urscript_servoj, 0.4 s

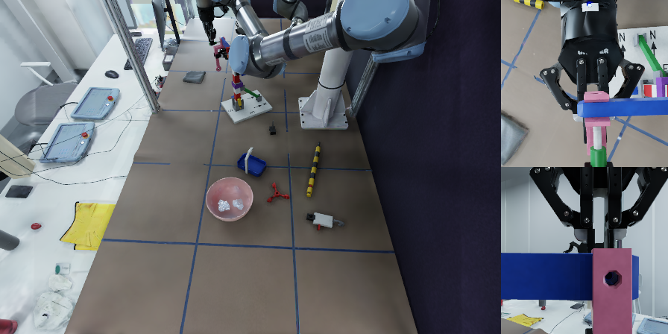R joints 28 -62 80 8 51 23, 596 -132 281, 87 49 1, 49 -87 1, 17. L joints -46 -179 -54 -74 -123 -263, 613 -123 358, -2 -3 -100, -48 88 -1, 13. Camera 360 1117 1016, 3 -58 -82, -100 -4 -2
servoj([0.4889, -1.0775, 1.4015, 0.1362, 0.8938, 0.3945]) # right
rq_move(204) # right
servoj([-0.8087, -3.1172, -0.9381, -1.2895, -2.1447, -4.5864]) # left
rq_move(217) # left

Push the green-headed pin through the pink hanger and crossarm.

rq_move(203) # right
servoj([-0.8009, -3.1175, -0.9494, -1.2837, -2.1407, -4.5924]) # left
rq_move(255) # left
